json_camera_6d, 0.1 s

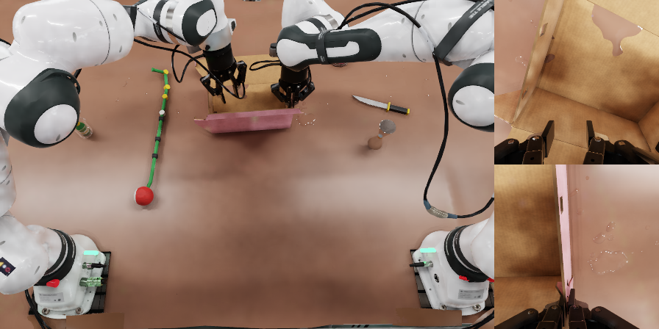R 135 -178 1077, 2 64 77, 100 -6 2, 6. L -52 -203 1039, 17 64 75, 89 -43 16, 41. Camera 1020, -1 -37 -93
{"right": {"position": [0.135, -0.178, 1.077], "rotation": [-0.063, -0.766, 0.639, 0.998, -0.064, 0.022], "gripper": 0.006}, "left": {"position": [-0.052, -0.203, 1.039], "rotation": [-0.425, -0.635, 0.645, 0.889, -0.428, 0.164], "gripper": 0.041}}

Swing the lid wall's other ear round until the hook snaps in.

{"right": {"position": [0.140, -0.169, 1.081], "rotation": [-0.054, -0.768, 0.638, 0.998, -0.062, 0.009], "gripper": 0.000}, "left": {"position": [-0.097, -0.173, 1.021], "rotation": [-0.659, -0.548, 0.514, 0.749, -0.541, 0.383], "gripper": 0.073}}
